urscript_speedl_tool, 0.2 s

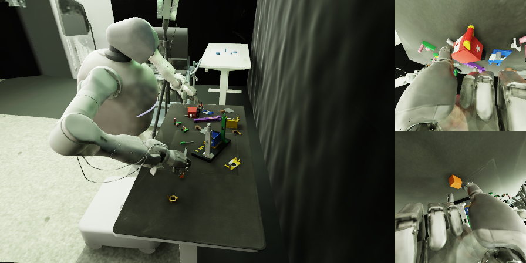R -81 763 862, 8 97 23, -99 5 15, 35, tips -53 -73 197, -51 -116 196, -28 -80 96, -7 -84 89, 10 -90 78. L -40 756 1541, 12 93 -35, 99 -14 -5, 78, tips -54 50 198, -53 142 198, -26 77 97, -6 79 93, 13 85 83. Camera 816, 0 53 85, 100 0 0

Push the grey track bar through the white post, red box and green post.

speedl(in_tool([0.000, 0.000, 0.000, 0.00, 0.00, 0.00]), a=5) # right
rq_move(156) # right
set_thumb([0.000, 0.000, 0.000]) # right
set_index([0.000, 0.000, 0.000]) # right
set_middle([0.000, 0.000, 0.000]) # right
set_ring([0.000, 0.000, 0.000]) # right
set_little([0.000, 0.000, 0.000]) # right
speedl(in_tool([0.006, -0.001, 0.045, 0.00, 0.00, 0.00]), a=5) # left
rq_move(47) # left
set_thumb([0.000, 0.000, 0.000]) # left
set_index([0.000, 0.000, 0.000]) # left
set_middle([0.000, 0.000, 0.000]) # left
set_ring([0.000, 0.000, 0.000]) # left
set_little([0.000, 0.000, 0.000]) # left
